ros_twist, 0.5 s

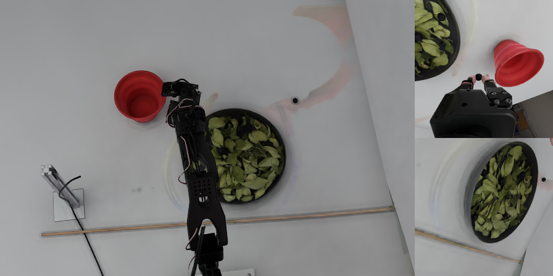R 360 31 123, 45 9 -89, 29 93 24, 9. Camera -146 27 1358, 33 -4 -94, -12 -99 0

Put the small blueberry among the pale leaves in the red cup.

twist: {linear: {x: 0.027, y: 0.082, z: -0.009}, angular: {x: -0.06, y: -0.27, z: 0.52}}
gripper: {position: 0.005}
